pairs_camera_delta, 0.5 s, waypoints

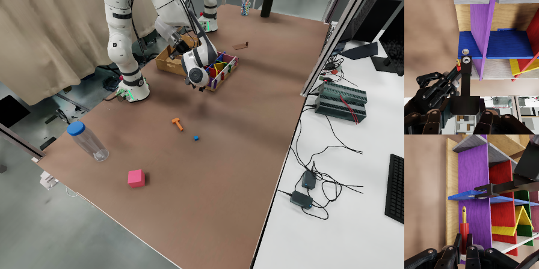R 28 -346 1216, 17 -18 97, 37 -90 -23, 11. L -28 -452 1182, 70 68 21, 54 -70 47, 44. Camera 858, -2 -59 -81

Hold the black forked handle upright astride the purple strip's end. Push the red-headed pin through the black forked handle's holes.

R: position x=+0 y=+0 z=+0 rotation rx=+0.3 ry=+0.1 rz=+0.0 grip=-11 | L: position x=-1 y=+4 z=+3 rotation rx=-0.2 ry=+0.0 rz=+0.2 grip=-40
